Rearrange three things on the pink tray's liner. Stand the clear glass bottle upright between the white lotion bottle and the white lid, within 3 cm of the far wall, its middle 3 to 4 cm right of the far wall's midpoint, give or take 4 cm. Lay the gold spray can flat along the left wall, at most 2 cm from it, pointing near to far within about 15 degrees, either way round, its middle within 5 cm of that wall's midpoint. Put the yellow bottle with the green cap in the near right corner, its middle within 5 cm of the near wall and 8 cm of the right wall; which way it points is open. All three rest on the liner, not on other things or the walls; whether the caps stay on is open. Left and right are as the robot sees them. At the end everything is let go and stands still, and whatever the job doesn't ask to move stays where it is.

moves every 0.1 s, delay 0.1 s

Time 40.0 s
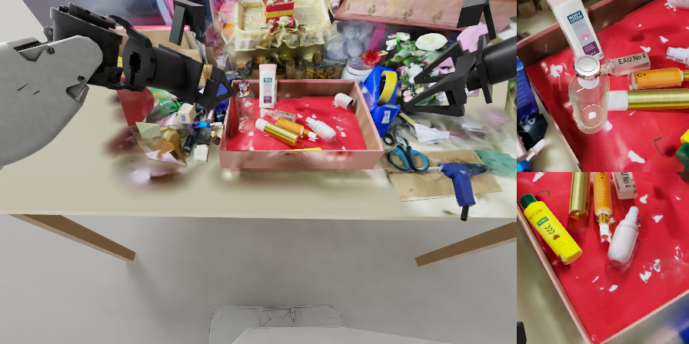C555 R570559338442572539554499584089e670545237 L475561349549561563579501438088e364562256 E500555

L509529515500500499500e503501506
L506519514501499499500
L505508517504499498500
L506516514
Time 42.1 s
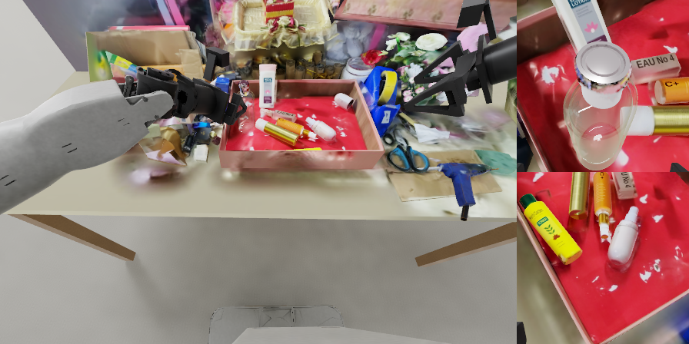C555 R570559338442572539554499584089e670545237 L482583364549558566580499441075e370565265 E500555

L519519521
L519519519500501500495
L516516515500501500495
L511511510500501500494e508500512
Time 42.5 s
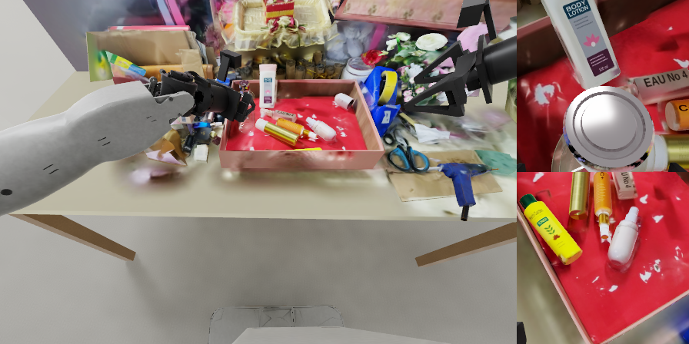C555 R570559338442572539554499584089e670545237 L489589372550557565580499440071e374568271 E500555

L507508508e505498508
L502502505500500501460
L501496504501500500462
L501498501501500500476
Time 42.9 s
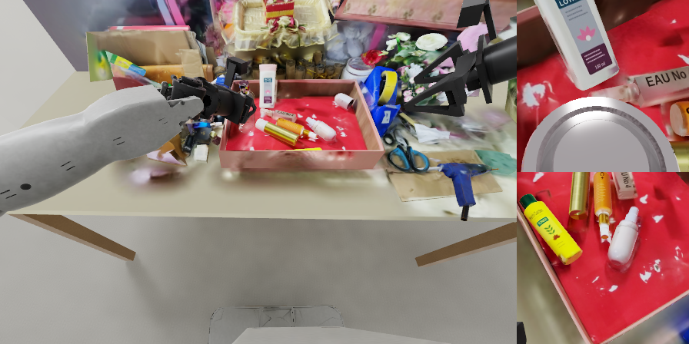C555 R570559338442572539554499584089e670545237 L489592373549559564580499440048e376568273 E500555

L501499501501500500482
L501499501501500500482
L501499501501500500482
L500489501
L500479500
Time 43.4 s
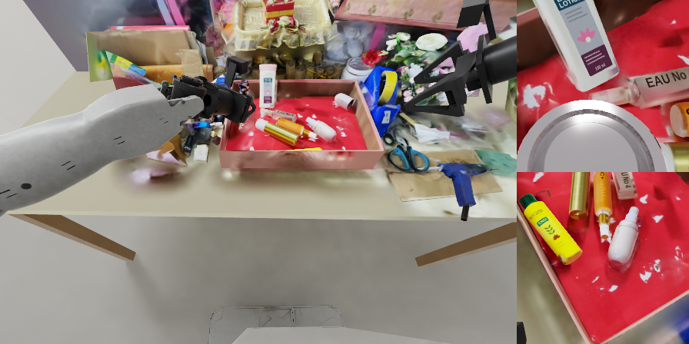C555 R570559338442572539554499584089e670545237 L489592373549559564580500439048e376567274 E500555

L501462501
L501450503
L516461506
L531478508502499499490
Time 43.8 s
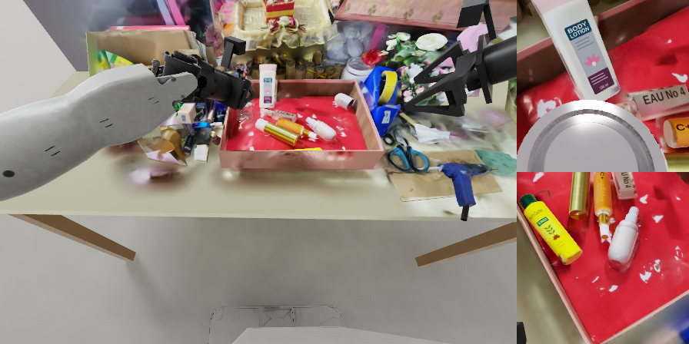C555 R570559338442572539554499584089e670545237 L489578375548558566581500441048e378564277 E500555

L539493505
L541498503e525495527
L538499506500500500490e526492527
L537491510
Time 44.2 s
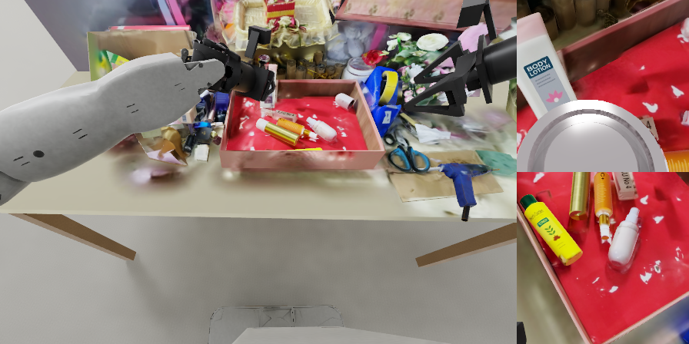C555 R570559338442572539554499584089e670545237 L505579376548560564580499440048e387564287 E500555

L538489513502498499490
L541494512
L541497510
L536498516
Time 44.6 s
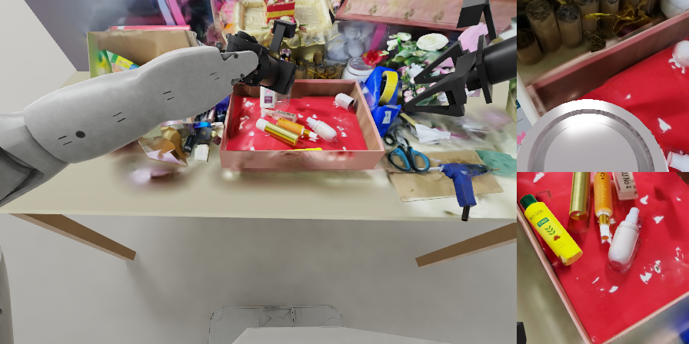C555 R570559338442572539554499584089e670545237 L519577381547559566581499442048e398563296 E500555

L531498523e530492521
L528498527e530490519
L525496529
L523494531
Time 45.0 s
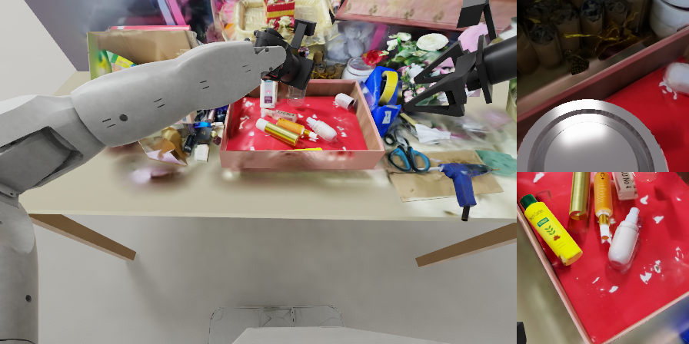C555 R570559338442572539554499584089e670545237 L529579391547559566582499442048e409562303 E500555

L520498530
L513500520
L508506512
L506510509e507497503
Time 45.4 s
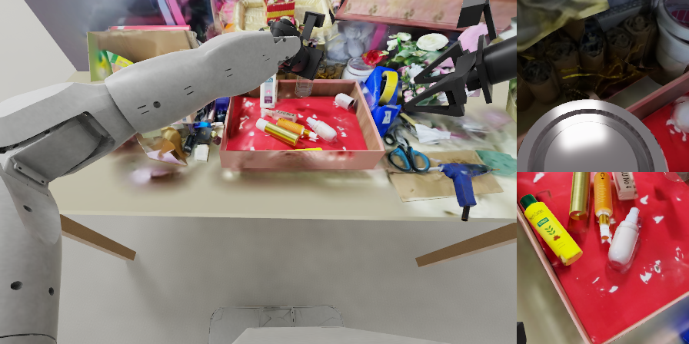C555 R570559338442572539554499584089e670545237 L535580400547559566582500442048e417561307 E500555

L504512508e505497503
L500508509
L502502506
L503502504
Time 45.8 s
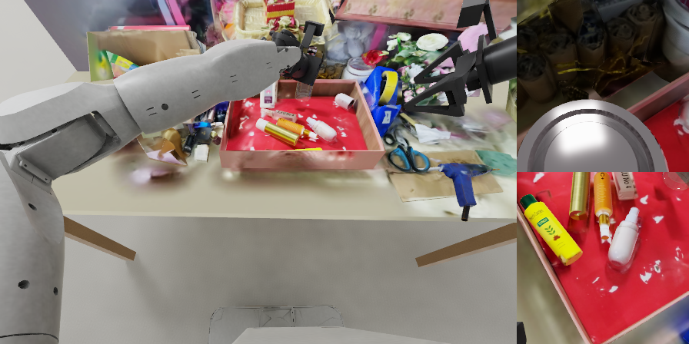C555 R570559338442572539554499584089e670545237 L536585402547559566582500442048e419561308 E500555

L502505502
L501507502
L500507502
L500506502
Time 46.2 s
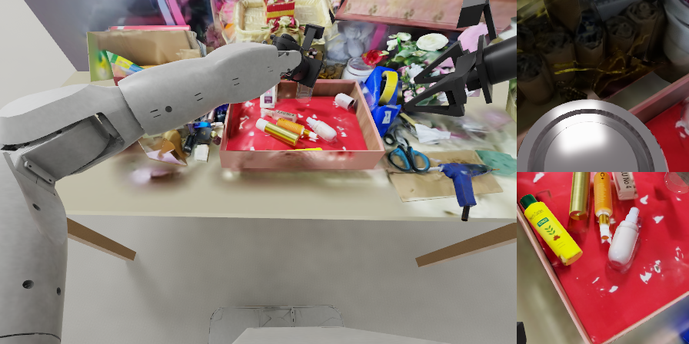C555 R570559338442572539554499584089e670545237 L536587402547559566582500442048e419562308 E500555

L500502501
hold
L500498501
L501497501
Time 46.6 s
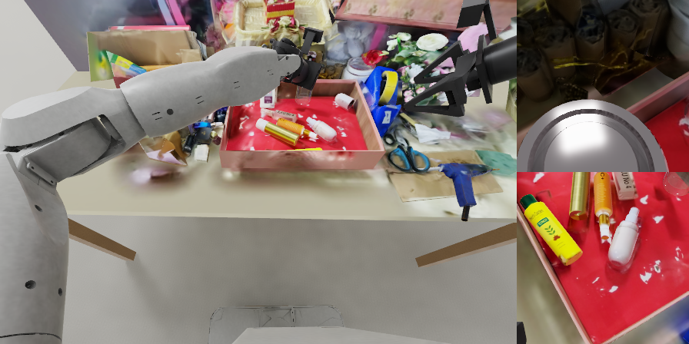C555 R570559338442572539554499584089e670545237 L536589403547559566582500442048e419562308 E500555

L500498501
L500498501
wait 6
L501504500
L501506499
L502509499
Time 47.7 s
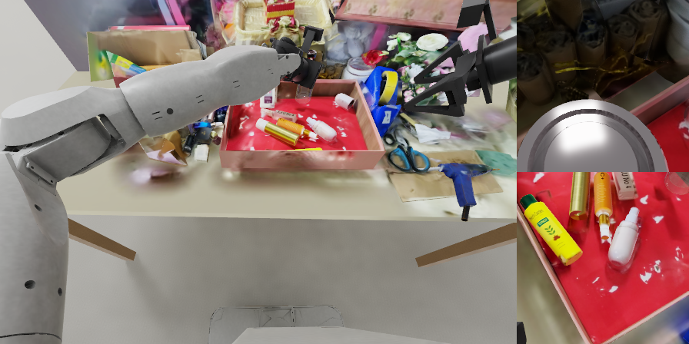C555 R570559338442572539554499584089e670545237 L536588403547558567582500442048e419563308 E500555

L502511498
L502513498
L502512498
L501512498
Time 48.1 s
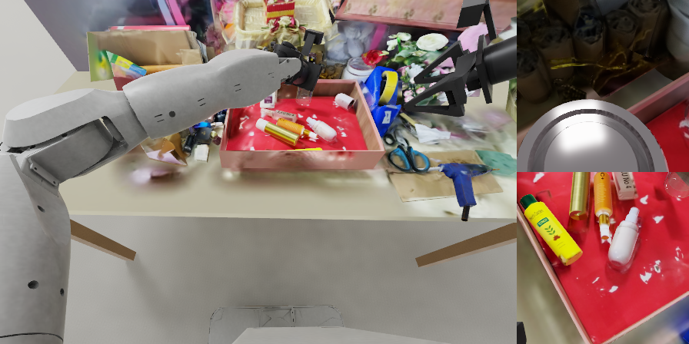C555 R570559338442572539554499584089e670545237 L537591403547558566582500442048e420564308 E500555

L501511498
L501509499499499500522
L501507499499499500522
L501505498499500500518
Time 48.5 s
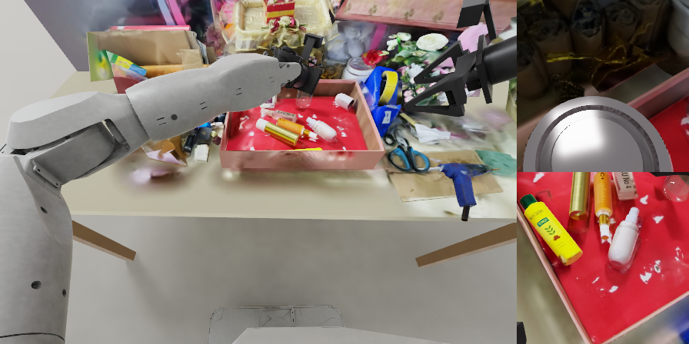C555 R570559338442572539554499584089e670545237 L537591403547557567582499443066e420564308 E500555

L499508498
L498510498
L499510497
L499507498
L494499492
L490492485
